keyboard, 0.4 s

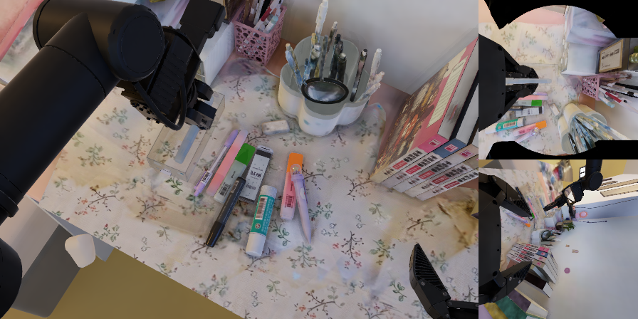R 260 612 177, -32 24 92, 94 -3 33, 108. L -68 756 386, 11 97 24, 92 -1 -39, 14. Camera 833, 0 92 38, 100 0 0

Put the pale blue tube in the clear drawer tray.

L> a9 w7 x5
